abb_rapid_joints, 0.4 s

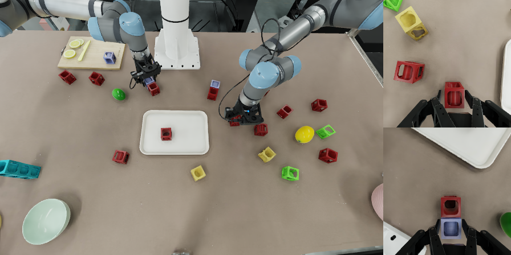R joints 12 -69 110 -87 98 51, 235 -149 27, 0 -1 -100, 50 -87 1, 62. L joints -38 -115 -92 -103 -115 -64, 466 272 27, 0 1 -100, 3 -100 -1, 66. Camera 804 10 700, -41 7 -91, 5 100 5
T_ROB_R: MoveAbsJ [12.4,-69.3,110.3,-87.0,98.4,51.3], vmax, fine, tool0;
T_ROB_R: g_MoveTo 61.6;
T_ROB_L: MoveAbsJ [-38.0,-114.6,-92.2,-103.2,-115.1,-63.8], vmax, fine, tool0;
T_ROB_L: g_MoveTo 65.8;

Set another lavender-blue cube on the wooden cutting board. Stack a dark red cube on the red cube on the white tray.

T_ROB_R: MoveAbsJ [12.2,-69.3,110.0,-86.7,98.2,51.3], vmax, fine, tool0;
T_ROB_R: g_MoveTo 19.2;
T_ROB_L: MoveAbsJ [-37.9,-114.7,-91.9,-103.5,-115.0,-63.9], vmax, fine, tool0;
T_ROB_L: g_MoveTo 19.8;
